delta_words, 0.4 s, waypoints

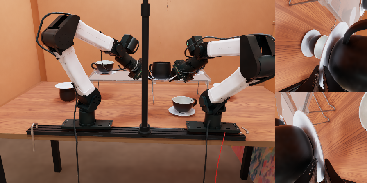R 158 259 1001, -59 61 53, 42 79 -45, 9. L 60 259 1021, 74 61 29, 56 -80 24, 8. Camera 443, 0 31 95, 100 0 0

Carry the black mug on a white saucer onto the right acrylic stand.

R right 66 up 24 away 107 tipaway 6 tipright 1 close 9 L right 70 up 22 away 106 tipaway 4 cw 1 tipright 1 close 8
